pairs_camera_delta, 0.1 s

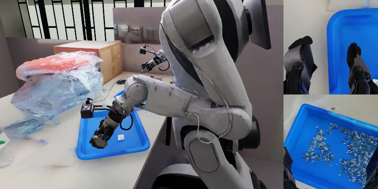R -2 -149 1228, -79 53 29, 9 -37 92, 120. L -170 171 710, -62 76 18, -19 -37 91, 51. Camera 534, 0 -92 -39

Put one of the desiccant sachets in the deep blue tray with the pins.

L: position x=-2 y=-11 z=-2 rotation rx=+0.7 ry=-0.4 rz=+0.4 grip=+1
